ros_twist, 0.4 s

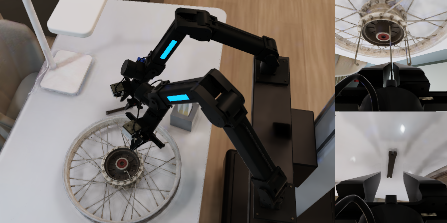R 537 -132 35, 49 29 -82, -51 86 0, 40. L 434 130 188, 45 58 -67, -78 62 1, 1. Camera 246 607 1218, 8 -52 -85, -99 -15 0

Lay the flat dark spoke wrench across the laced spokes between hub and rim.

right_twist: {linear: {x: 0.000, y: 0.000, z: 0.000}, angular: {x: 0.00, y: 0.00, z: 0.00}}
right_gripper: {position: 0.040}
left_twist: {linear: {x: -0.012, y: -0.011, z: -0.008}, angular: {x: 0.00, y: 0.00, z: 0.00}}
left_gripper: {position: 0.000}
